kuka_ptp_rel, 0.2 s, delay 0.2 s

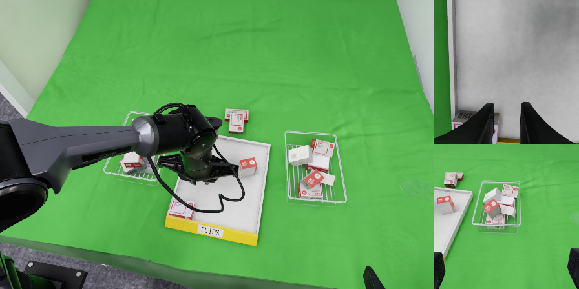R joints 3 0 -29 4 64 -5, 103 -284 267, 85 13 -51, 14 -99 0, 100. L joints -44 114 -76 4 54 -50, 283 41 83, 8 1 -100, 1 -100 -1, 20. Camera 12 -38 689, 51 8 -85, 15 -99 0

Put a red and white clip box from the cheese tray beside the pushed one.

L: PTP_REL {A1 -3.48, A2 3.65, A3 -6.22, A4 4.84, A5 2.36, A6 -9.22}
L: GRIP(20.1)
